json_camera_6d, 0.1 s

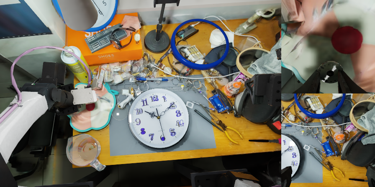R 318 -26 475, -4 -22 97, 100 -6 3, 90. L -245 32 737, 11 13 99, 25 96 -16, 21. Camera 760, 0 -28 -96
{"right": {"position": [0.318, -0.026, 0.475], "rotation": [-0.052, -0.973, -0.223, 0.998, -0.060, 0.030], "gripper": 0.090}, "left": {"position": [-0.245, 0.032, 0.737], "rotation": [0.962, -0.262, -0.073, 0.248, 0.956, -0.156], "gripper": 0.021}}

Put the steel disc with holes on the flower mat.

{"right": {"position": [0.318, -0.026, 0.475], "rotation": [-0.052, -0.973, -0.223, 0.998, -0.060, 0.030], "gripper": 0.090}, "left": {"position": [-0.248, 0.029, 0.740], "rotation": [0.962, -0.260, -0.079, 0.248, 0.959, -0.137], "gripper": 0.017}}
